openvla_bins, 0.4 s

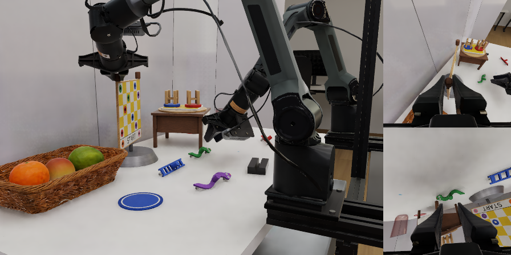R 63 30 1049, -50 67 55, -76 -3 -65, 33. L -192 -137 917, -7 33 94, 100 -1 8, 16. Camera 282, 0 -98 -18

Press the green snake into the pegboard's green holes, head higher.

123 135 125 141 117 119 81 128 128 128 128 128 128 0
